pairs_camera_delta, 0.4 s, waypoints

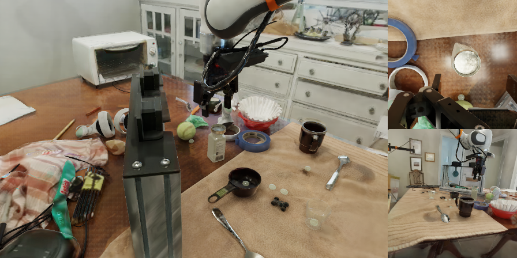R 65 -49 756, 3 89 45, -77 31 -56, 83. Camera 500, 2 -86 -51

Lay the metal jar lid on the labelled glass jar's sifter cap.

position x=+1 y=-40 z=-23 rotation rx=-1.0 ry=+0.5 rz=-0.9 grip=+5
